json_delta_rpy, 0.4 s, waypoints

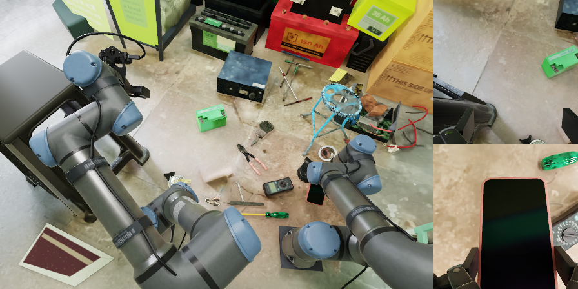R 261 -390 155, -11 14 -98, 19 98 12, 78. L 377 361 530, 51 2 -86, 0 -100 -2, 88. Camera -159 45 1177, 49 2 -87, 7 -100 2

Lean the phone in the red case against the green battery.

{"right": {"position": {"x": 74.8, "y": 143.1, "z": 13.1}, "rotation": {"roll": -1.6, "pitch": -14.1, "yaw": 9.2}, "grip": 0.43}}
